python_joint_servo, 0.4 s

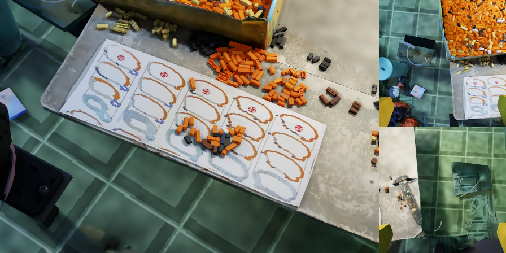R joints -13 77 98 -82 -7 -11, 279 -354 316, 50 1 -87, 0 -100 -1, 94. L joints 14 76 96 -82 5 10, 274 360 306, 47 1 -88, 3 -100 0, 94. Camera -101 -71 717, 37 20 -91, 47 -88 0
right.servo_j([-0.223, 1.344, 1.712, -1.433, -0.120, -0.189])
right.gripper.move(0.094)
left.servo_j([0.239, 1.333, 1.679, -1.436, 0.096, 0.180])
left.gripper.move(0.094)

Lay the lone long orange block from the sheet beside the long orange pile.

left.servo_j([0.102, 1.279, 1.522, -1.355, 0.060, -0.023])
left.gripper.move(0.034)
